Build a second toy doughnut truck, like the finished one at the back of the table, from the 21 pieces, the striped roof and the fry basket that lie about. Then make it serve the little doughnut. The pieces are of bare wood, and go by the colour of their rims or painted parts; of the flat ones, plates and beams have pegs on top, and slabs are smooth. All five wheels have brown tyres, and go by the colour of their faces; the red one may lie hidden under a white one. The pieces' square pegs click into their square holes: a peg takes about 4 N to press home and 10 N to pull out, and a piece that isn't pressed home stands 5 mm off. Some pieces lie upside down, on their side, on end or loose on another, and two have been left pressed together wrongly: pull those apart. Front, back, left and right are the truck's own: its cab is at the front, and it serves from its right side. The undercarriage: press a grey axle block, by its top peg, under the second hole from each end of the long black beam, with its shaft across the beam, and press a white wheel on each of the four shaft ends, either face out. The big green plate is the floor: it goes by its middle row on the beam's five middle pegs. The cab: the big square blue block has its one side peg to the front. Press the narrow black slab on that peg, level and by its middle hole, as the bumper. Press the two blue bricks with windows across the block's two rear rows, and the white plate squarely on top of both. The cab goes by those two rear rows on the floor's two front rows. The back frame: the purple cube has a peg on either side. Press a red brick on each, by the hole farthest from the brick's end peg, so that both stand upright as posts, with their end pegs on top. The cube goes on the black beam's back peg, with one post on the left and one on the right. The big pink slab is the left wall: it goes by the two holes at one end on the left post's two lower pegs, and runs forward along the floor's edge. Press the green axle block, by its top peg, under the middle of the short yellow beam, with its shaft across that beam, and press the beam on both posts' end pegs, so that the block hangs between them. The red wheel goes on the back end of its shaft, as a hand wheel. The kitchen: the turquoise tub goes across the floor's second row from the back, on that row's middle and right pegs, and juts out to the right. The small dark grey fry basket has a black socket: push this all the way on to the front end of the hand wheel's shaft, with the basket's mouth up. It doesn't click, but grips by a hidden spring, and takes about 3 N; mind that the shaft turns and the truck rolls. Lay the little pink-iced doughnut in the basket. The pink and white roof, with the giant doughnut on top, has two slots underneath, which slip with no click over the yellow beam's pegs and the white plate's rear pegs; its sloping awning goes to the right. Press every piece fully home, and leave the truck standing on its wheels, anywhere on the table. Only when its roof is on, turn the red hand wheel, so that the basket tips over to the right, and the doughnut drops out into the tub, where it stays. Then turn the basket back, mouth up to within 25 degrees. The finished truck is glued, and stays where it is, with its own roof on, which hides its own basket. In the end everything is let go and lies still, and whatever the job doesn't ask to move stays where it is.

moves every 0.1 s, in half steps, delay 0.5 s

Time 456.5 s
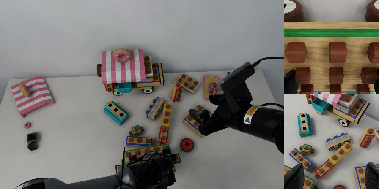C558 R533616312457567560580498560061 L503678297492593536402499479077

L500500500
L500502500
L500504500
L500506500
L498506500498500502490
L498508500
L498508500
L498508500
L500500500500500500490
hold
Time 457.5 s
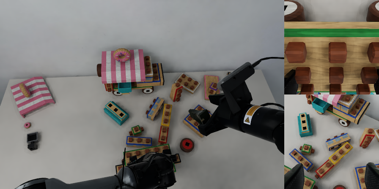C558 R533616312457567560580498560061 L503678297492593536402500479077

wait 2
L500494500
L500488500
L502488500
L500488500
L498492500
L498494500
L498494500
L498494500
L498494500
L498494500
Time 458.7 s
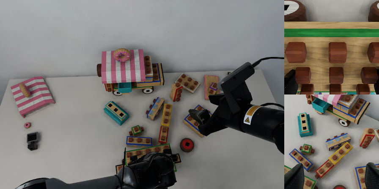C558 R533616312457567560580498560061 L503678297492593536402500479077

L498494500
L498494500
L500496500
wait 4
L498496498
L498496498
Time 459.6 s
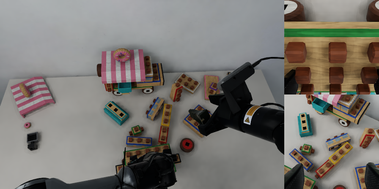C558 R533616312457567560580498560061 L503678297491593536402499479077

L498496498
hold
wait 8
L498504500
L498506500
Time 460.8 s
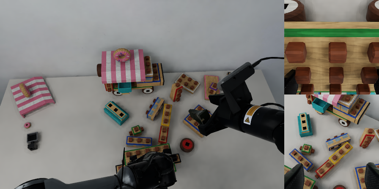C558 R533616312457567560580498560061 L503677297492593536402500479077

L498506500
L498508500
L498510500500500502490
L498510500
L500512500
L498512500498500502490
L498514500
L498516500
L498516500498500504490
L498518500
L498518500
L498516500
L498516500
L498516500
L500514500
L500516500
L498516500
L498514500
L500514500
L500514500
L498514500
L500514500
L500514500
L500514500
L500514500
L498514500
L498512500
L500500500
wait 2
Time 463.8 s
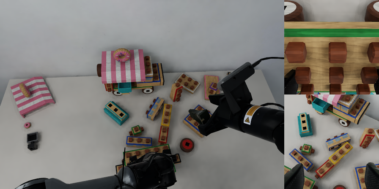C558 R533616312457567560580498560061 L503678297491593536402499479077

hold
L500496500
L500488500
L500490500500500498490
L502492502
L502496504
L502496504502498496490
L502496504
